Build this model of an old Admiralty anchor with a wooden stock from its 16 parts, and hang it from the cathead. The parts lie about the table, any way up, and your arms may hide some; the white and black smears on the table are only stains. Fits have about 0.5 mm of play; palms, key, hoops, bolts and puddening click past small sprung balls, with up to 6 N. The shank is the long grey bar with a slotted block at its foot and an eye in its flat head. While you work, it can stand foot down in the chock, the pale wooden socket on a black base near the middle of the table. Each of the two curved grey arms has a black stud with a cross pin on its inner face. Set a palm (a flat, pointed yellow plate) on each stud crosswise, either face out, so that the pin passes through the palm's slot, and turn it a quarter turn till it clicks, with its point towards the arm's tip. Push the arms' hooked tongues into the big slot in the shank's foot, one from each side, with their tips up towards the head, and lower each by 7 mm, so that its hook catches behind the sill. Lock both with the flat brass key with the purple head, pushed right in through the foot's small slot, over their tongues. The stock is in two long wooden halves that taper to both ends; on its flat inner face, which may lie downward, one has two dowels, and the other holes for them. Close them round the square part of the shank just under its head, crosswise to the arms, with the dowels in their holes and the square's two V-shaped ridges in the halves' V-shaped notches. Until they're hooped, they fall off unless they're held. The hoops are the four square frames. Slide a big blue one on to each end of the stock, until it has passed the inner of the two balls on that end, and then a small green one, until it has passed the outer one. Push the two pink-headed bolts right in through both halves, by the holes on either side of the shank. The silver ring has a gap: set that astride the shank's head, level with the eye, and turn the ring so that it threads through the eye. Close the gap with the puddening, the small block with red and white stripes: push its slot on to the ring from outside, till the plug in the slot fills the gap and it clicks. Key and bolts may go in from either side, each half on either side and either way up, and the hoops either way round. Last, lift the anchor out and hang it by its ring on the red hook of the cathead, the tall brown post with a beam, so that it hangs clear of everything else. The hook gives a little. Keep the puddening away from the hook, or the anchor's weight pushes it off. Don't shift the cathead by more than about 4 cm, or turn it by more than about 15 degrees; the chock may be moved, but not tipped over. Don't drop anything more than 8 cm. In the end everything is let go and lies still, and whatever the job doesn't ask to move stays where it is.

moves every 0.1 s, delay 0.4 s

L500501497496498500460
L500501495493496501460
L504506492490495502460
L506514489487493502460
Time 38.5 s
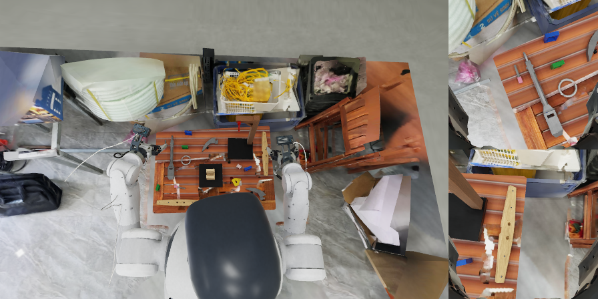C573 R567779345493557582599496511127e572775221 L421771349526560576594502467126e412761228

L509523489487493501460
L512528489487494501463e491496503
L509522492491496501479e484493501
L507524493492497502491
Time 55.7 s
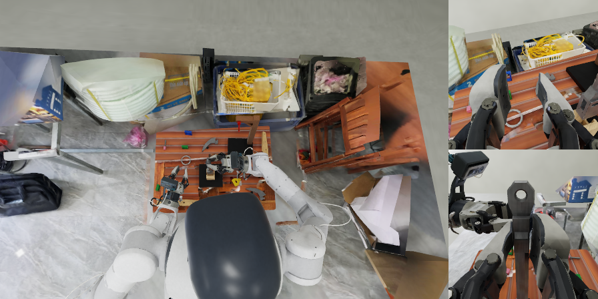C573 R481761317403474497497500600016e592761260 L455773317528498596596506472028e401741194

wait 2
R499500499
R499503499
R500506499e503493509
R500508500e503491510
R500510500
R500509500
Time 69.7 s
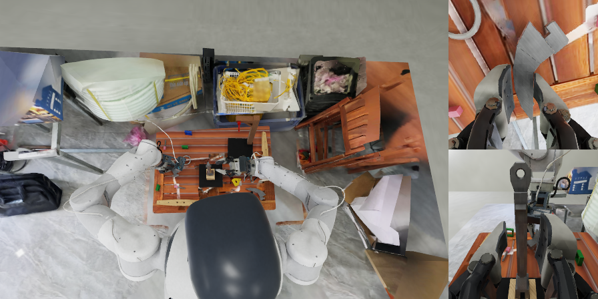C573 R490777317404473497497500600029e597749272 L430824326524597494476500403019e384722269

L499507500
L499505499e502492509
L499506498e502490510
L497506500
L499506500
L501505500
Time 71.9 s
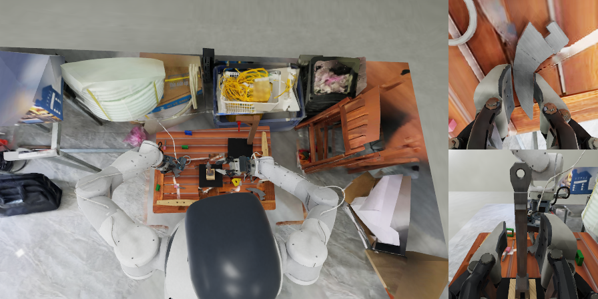C573 R490777317404473497497500600029e597749272 L430830327525597494477500403019e388717277

hold
hold
hold
L496487501
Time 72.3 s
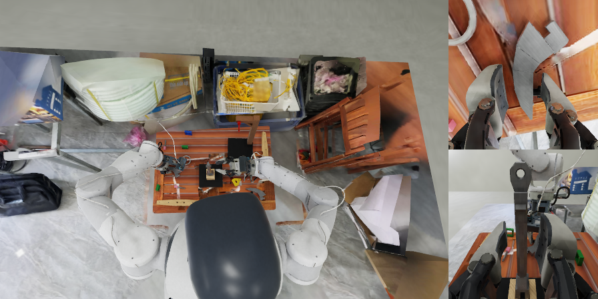C573 R490777317404473497497500600029e597749272 L430831327525597494477500403035e388717277

L493474501
L493467503500498495500
L497467503500496490500
L497472502500493487500
L499475501499491484500e489485489
L499479500499490484500e491487490
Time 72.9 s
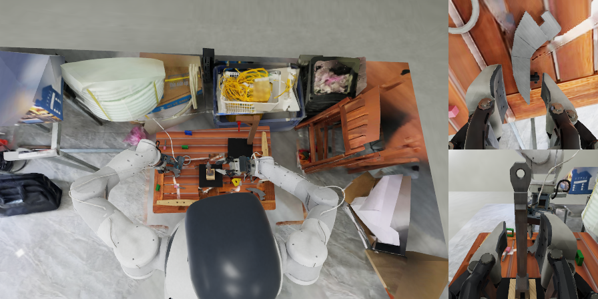C573 R490777317404473497497500600029e597749272 L428826327525597494477499403035e386715276

L496481499499490486500
L498482498498490485500
L499483498497489485500
L499484497497488486500
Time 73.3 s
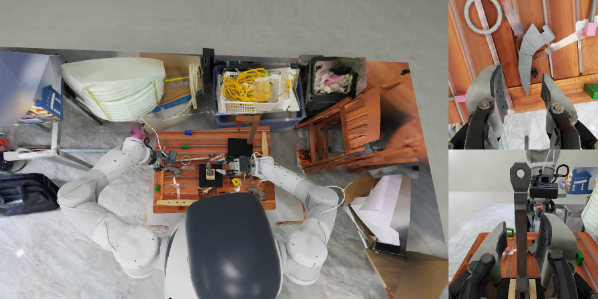C573 R490777317404473497497500600029e597749272 L429812327547588496488502401035e380709270

L499485496497488487500
L501486495496488487500
L503486495496488487500
L503487495496487488500
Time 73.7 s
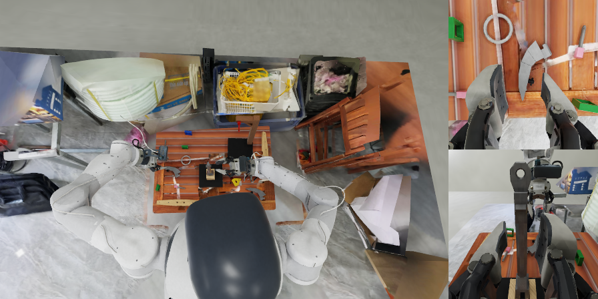C573 R490777317404473497497500600029e597749272 L429804327566575502504500400035e377706266

L503488494495486488500
L504490492495486489500
L504492492495486490500
L505493491494486491500
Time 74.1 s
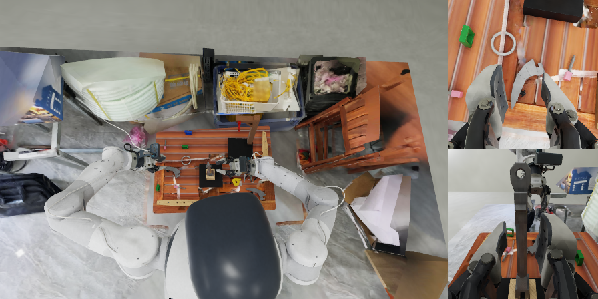C573 R490777317404473497497500600029e597749272 L430798326577563511519493402035e375706261

L506494491493486492500
L506495490492485492500
L506496490492485493500
L507499490492485494500
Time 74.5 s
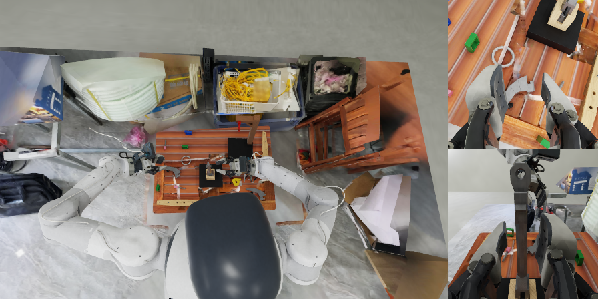C573 R490777317404473497497500600029e597749272 L431792325583550526540481410035e372704254

L508499490492485495500
L508500489491485496500
L507500490491485496500
L508502490490485498500
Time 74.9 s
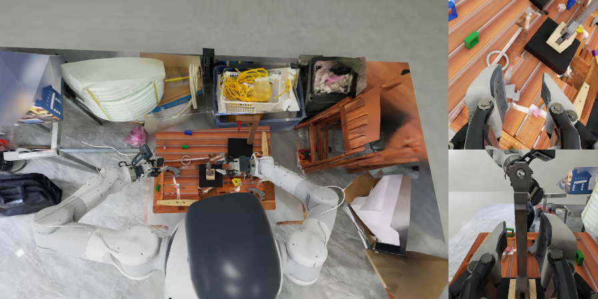C573 R490777317404473497497500600029e597749272 L433789324580544541557467425035e370701248

L508504490490485499500
L509504490490485499500
L509506490489485500500
L509507491489486502500
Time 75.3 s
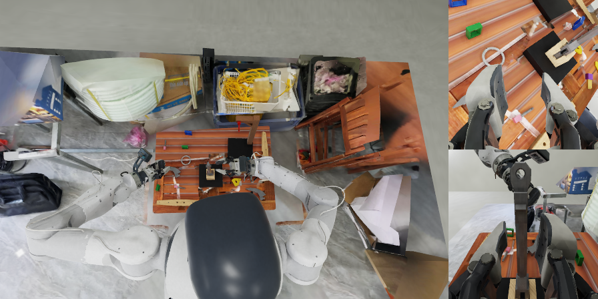C573 R490777317404473497497500600029e597749272 L434789322571546554571456445035e369698244

L509508491489487503500
L508509492489487503500
L509509493489487504500
L510510494489488505500
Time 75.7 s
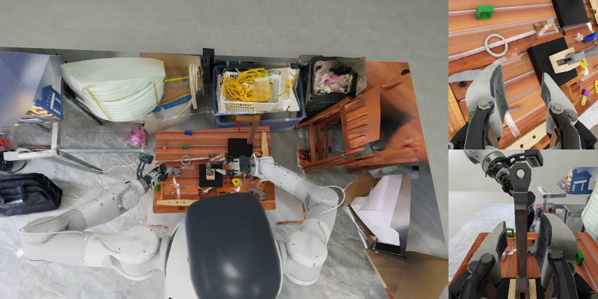C573 R490777317404473497497500600029e597749272 L436792319556555562582450470035e368697241

L510510496489488505500
L508512497489489506500
L508513498489490506500
L507514499488490507500
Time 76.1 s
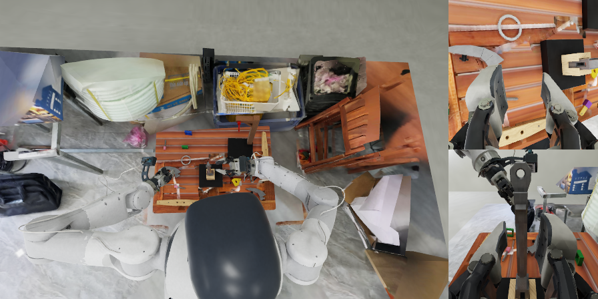C573 R490777317404473497497500600029e597749272 L437797316538569562589454497035e369698243

L507515500488491508500
L505517502489491508500
L504518502489492508500
L503511501493495505500
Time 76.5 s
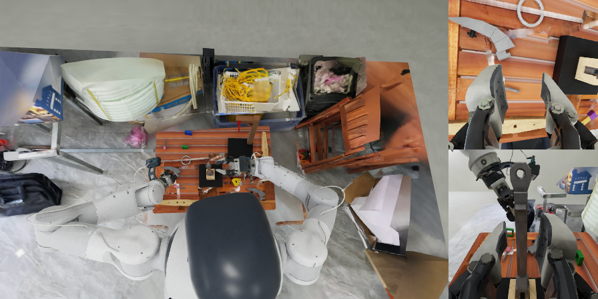C573 R490777317404473497497500600029e597749272 L438802315521581555591464518035e370703249

L502509502494497504500
L500513500493496505500
L501512501494496504500
L501510501495497504500e512498523
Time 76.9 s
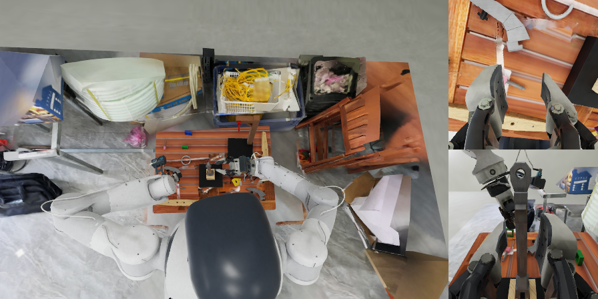C573 R490777317404473497497500600029e597749272 L439810314503592540591481537035e376711261

L500505502497498503500e509493520
L499504503498499503500
L498506501497499503500
L500507501496499503500
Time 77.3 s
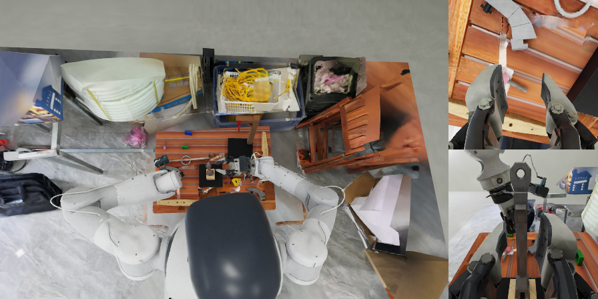C573 R490777317404473497497500600029e597749272 L440814314496595532590489543035e379715266

L499507502496498503500
L499504502498499502500
L499502501
Le503495506
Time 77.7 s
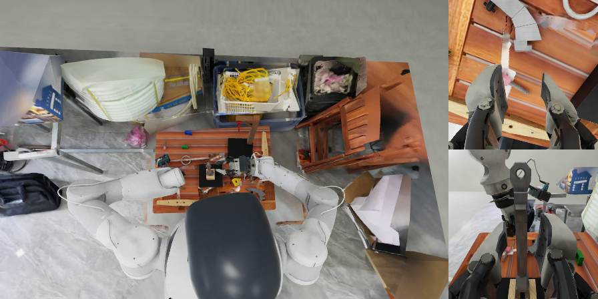C573 R490777317404473497497500600029e597749272 L440817314490596526589496546035e383714273

Le503495505
hold
hold
hold
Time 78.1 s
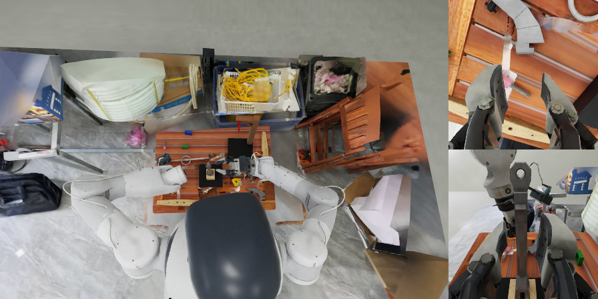C573 R490777317404473497497500600029e597749272 L439818314488596523588500547035e386713277

L500510503500500500506
L500518505500500500506
L498521503
L498513500e510496512
L498510500e510492514
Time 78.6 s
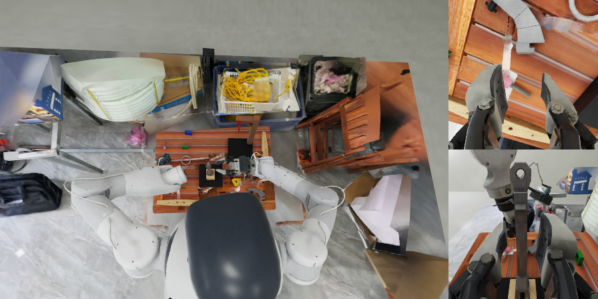C573 R490777317404473497497500600029e597749272 L439819315488596524588500547036e387712278

L497509504
L497510502
L499509501
L499508499e509496510
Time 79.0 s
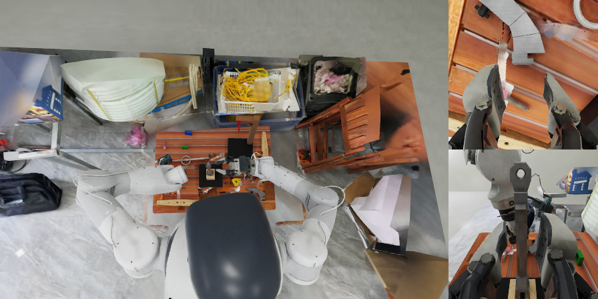C573 R490777317404473497497500600029e597749272 L439825316488597523588499548041e390713281

L499506499e509492511
L497504502
L498505502
L499505501
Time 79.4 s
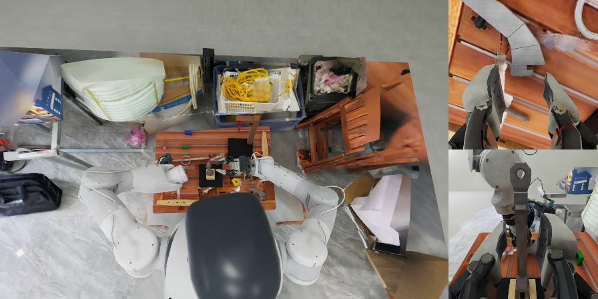C573 R490777317404473497497500600029e597749272 L439829317488596524588499548041e393713284

L500504499e505498505
L500503498e504497504
hold
hold
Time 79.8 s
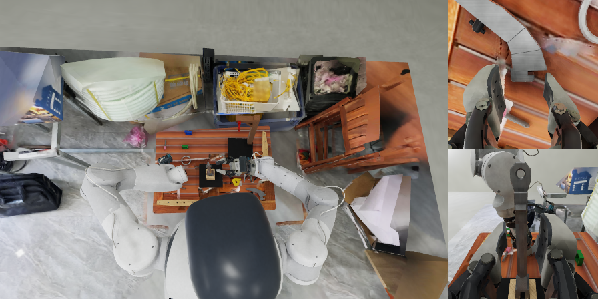C573 R490777317404473497497500600029e597749272 L438830318488596524588500547041e395711287

hold
L500500500500500500468
L500500500500500500468
L500500500500500500479
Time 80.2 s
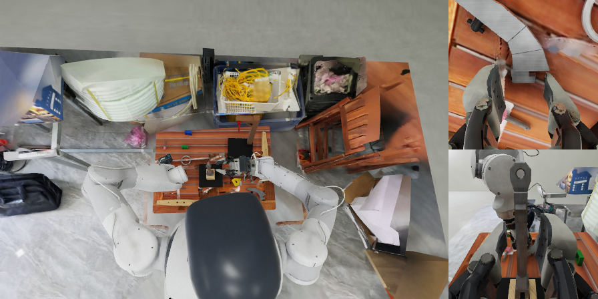C573 R490777317404473497497500600030e597749272 L438831317488596523588500547041e396711288

L500499500500500500486
L500500500500500500486
L500500500500500500486
hold
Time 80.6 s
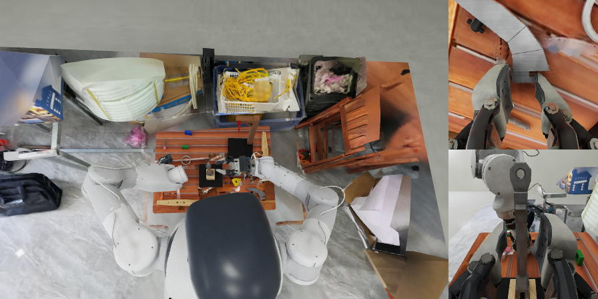C573 R490777317404473497497500600030e597749272 L438831317488596523588500547023e396711288

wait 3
R502503502497500498500 L500487500
R504506504494501495500 L501475500501501499490
R507516509492502492500 L503469502506508496490
R508525513490502490500 L503470502509514494490
R506531517490502490500 L501474497508513494490e482474486
R504532519491502491500 L501476498508512494490e484477486
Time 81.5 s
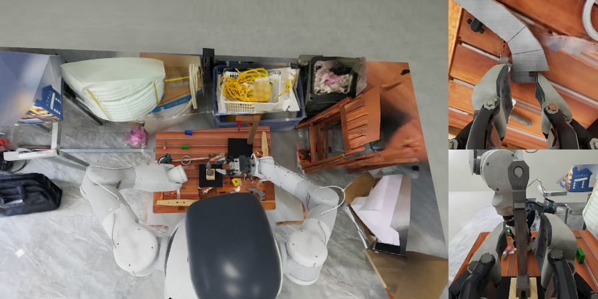C573 R490777317403474497497502600030e597749272 L438830317487596523588501547023e395710287

R501524514494502493500 L501483498505509496490
R496524514493502492500 L501483498506510497490
R491527516490502490500 L504479500509513495490
R487519512492501491500e488496512 L503478499510514495490
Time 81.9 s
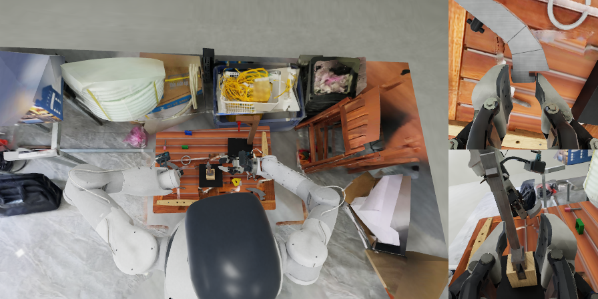C573 R493788323401488503501517598030e597748273 L439817319500593536595488530023e387700282

R487510507494501493500e493493511 L502478500510514496490
R492505502497500496500 L502480500510514496490
R497501499 L503481501511514497490e487494476
L503484500511513498490e488497478
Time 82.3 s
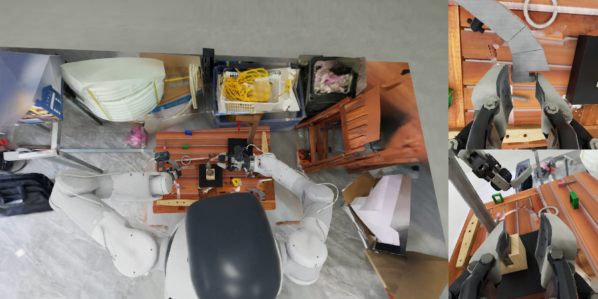C573 R491798329400500507507529595030e593749275 L440809319513588546597479511023e382694276

L504484501511513498490
L504486502512514499490
L504487503512513500490
Re500494505 L503490503512512502490
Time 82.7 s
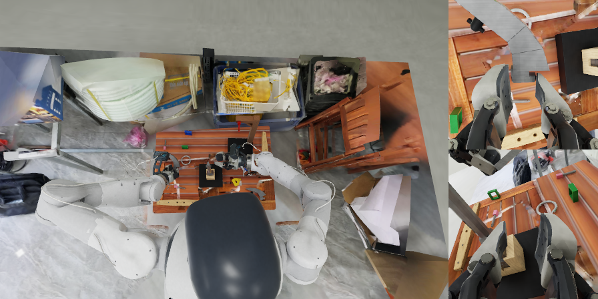C573 R488800330400505508509533594030e591747278 L441801320527579554596475489023e377690268

Re500493506 L504490504513512503490
L505493504513512504490
L505494505513512505490
L505497504513512506490e502505505
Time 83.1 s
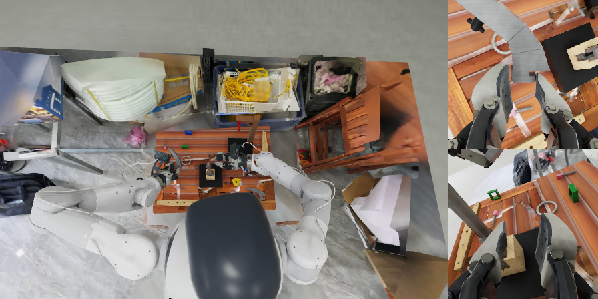C573 R488800330400505508509533594030e591747278 L444795321541569560591477465023e375689263

L506499503513511507490e502506506
L506500504513509508490
L508501504513509509490
L508502503513509510490
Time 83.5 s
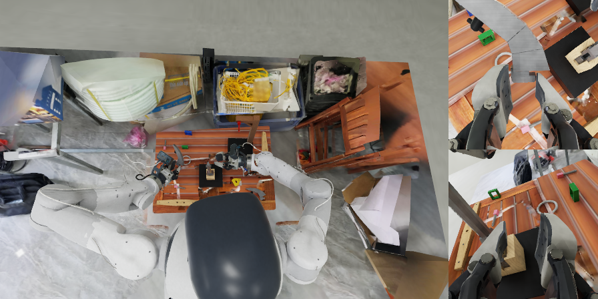C573 R488800330400505507509533594030e591746279 L447791323550557565582493443023e376689264

Re499494505 L509503503513508510490
Re499494506 L509505503513507511490
R500501498 L510507503512507512490
L510508503512506512490
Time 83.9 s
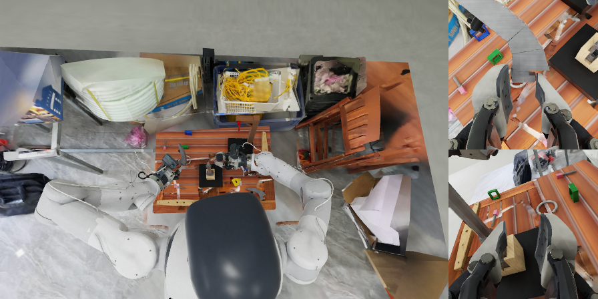C573 R488800330400505508509533594030e591746279 L449790325552550569574512434023e377691268

L509509503512505513490e512514515
L509510502511505514490e513515515
L509510503511504513490
L510511503511504513490
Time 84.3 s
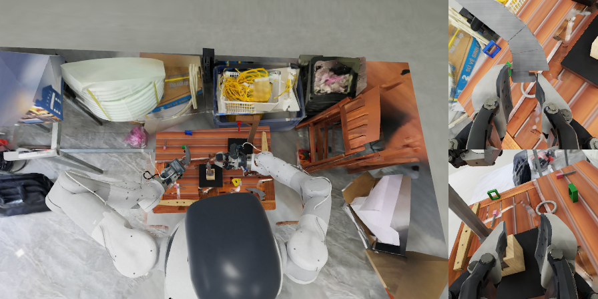C573 R488800330400505508509533594030e590744281 L453792327552544573562540432023e383694277

L510512502511503514490
Re498495505 L506512505512500514490e490536480
Re498494505 L506512506512500514490e500533489
L506514504510499514490
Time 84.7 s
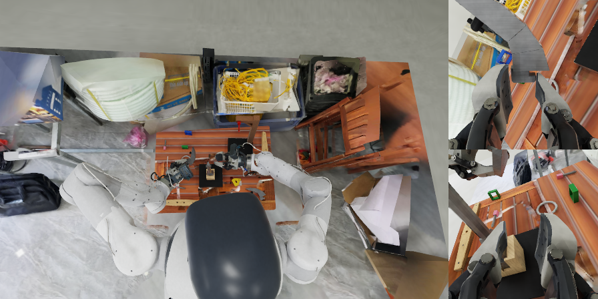C573 R488800330400505508509533594030e590744281 L456795328549541577546563438023e388700283

L508513503510500513490
L507508501506501508490e506517499
L504509501504500507490
L503508502505499508490
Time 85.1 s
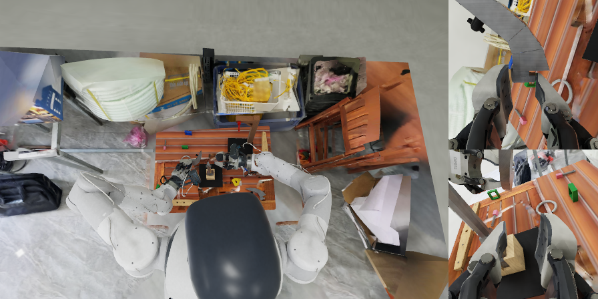C573 R488800330400506508509533594030e590743282 L459800330543536583528582450023e387712278

L505508501505500507490e503517493
L504506500504501506490e498517487
L499505501502499503490
Re498495504 L501503502503499503490
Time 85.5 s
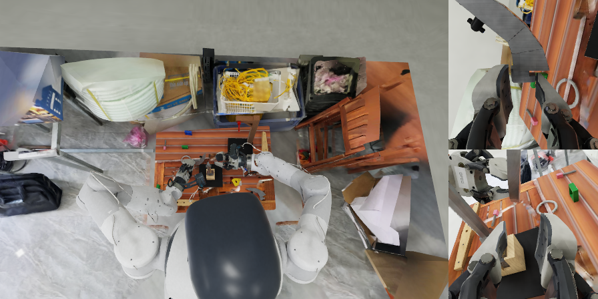C573 R488800330400505508509533594030e590743282 L462803331538533586516589458023e390719279

Re498495505 L503504501504500505490e501513491
L504506500504500506490e500516489
L499505501502498503490
L500502501
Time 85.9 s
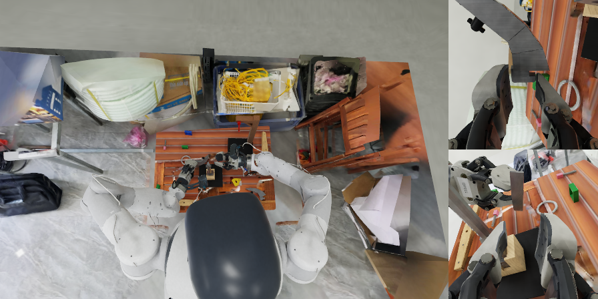C573 R488800330400505508509533594030e590742282 L463806331537531588509593463023e391724277

hold
hold
hold
R495501500
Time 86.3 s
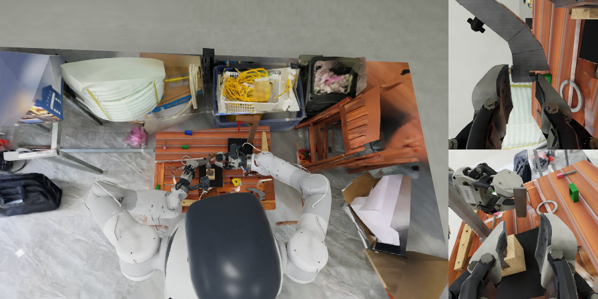C573 R488800330400505508509533594030e590741283 L464807331535530589503594467023e392728275

R491501500500501499500
R490501499
R493500498
R493500499
R493501500
R493501501
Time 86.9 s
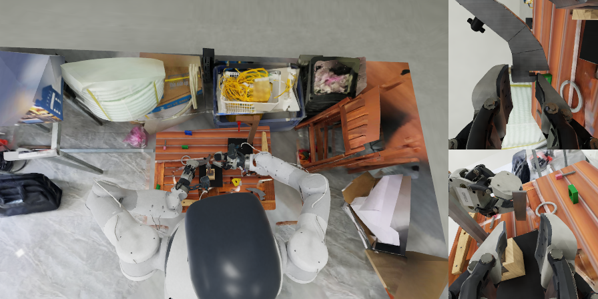C573 R486800330401506509510533594030e588742284 L464807331535530589503594467023e392728275

R494502501
R496501501
hold
hold
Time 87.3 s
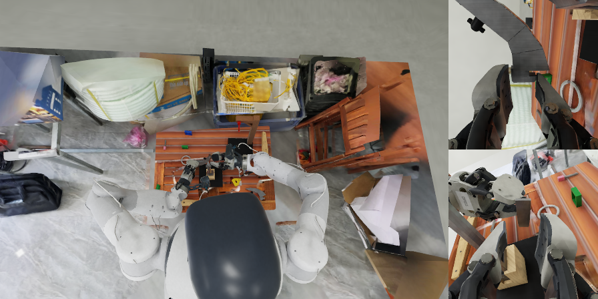C573 R483800330401506508510533594030e587742284 L464807331535530589503594467023e392728275

hold
hold
hold
hold
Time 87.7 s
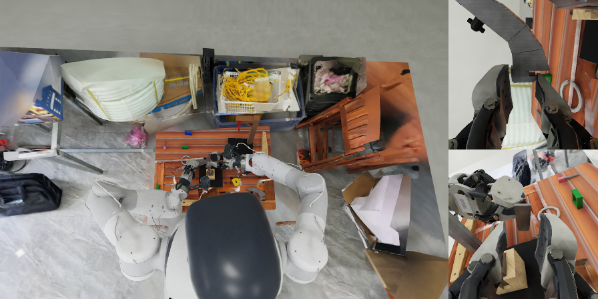C573 R481800330401506508510533594030e586742285 L464807331535530589503594467023e392728275

R498501500500500499500
R495502501
R495500500
R497500500
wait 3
R500500500499500499470
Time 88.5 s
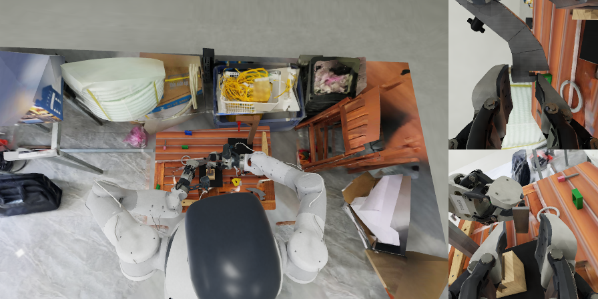C573 R480800331401507508510533594030e585742285 L464807331535530589503594467023e392728275

R500500500499500499470
R500498500500500500483
R501498500501500500488
R500498500501500500488
R500498500500499500488
